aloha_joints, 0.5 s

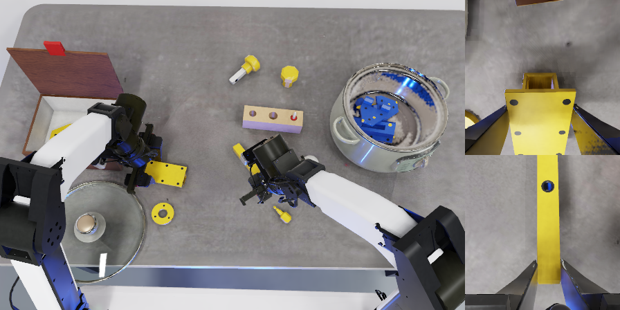R joints 38 99 60 -26 3 2, 315 -75 45, 33 20 -92, 56 -83 2, 19. L joints -12 112 75 -51 15 -92, 342 183 27, -4 -26 -97, 98 -17 0, 52. Camera 2 1 882, 41 0 -91, 1 -100 1
[-0.211, 1.951, 1.317, -0.886, 0.257, -1.614, 0.59, 0.665, 1.727, 1.047, -0.447, 0.056, 0.031, 0.22]

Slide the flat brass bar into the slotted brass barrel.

[-0.211, 1.951, 1.317, -0.886, 0.257, -1.614, 0.12, 0.635, 1.779, 1.076, -0.435, -0.139, -0.346, 0.00]
